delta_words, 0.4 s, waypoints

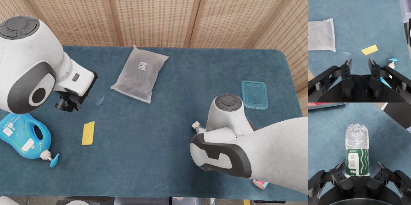R 248 801 130, 13 97 -22, -80 -2 -60, 85. L -236 600 254, 0 100 0, -38 0 -93, 45. Camera 834, 1 93 38, 100 -1 0

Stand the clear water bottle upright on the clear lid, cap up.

R right 5 down 11 away 4 tipnear 1 tipright 1 close 44 L right 0
